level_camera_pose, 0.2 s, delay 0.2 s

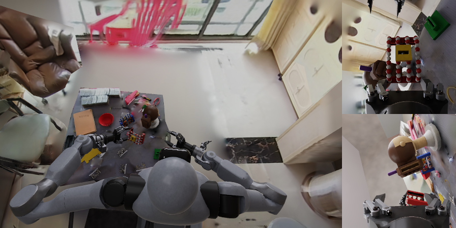R -19 1111 515, -86 1 50, -18 93 -32, 87. L -247 1137 551, 72 50 48, -23 83 -51, 71. Camera 1291, 1 86 52, 100 -1 0
R495778379414501550482593468087 L438784388572550548477583449071

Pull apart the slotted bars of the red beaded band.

R485779373416499554478592467087 L446780387576540551476590465057
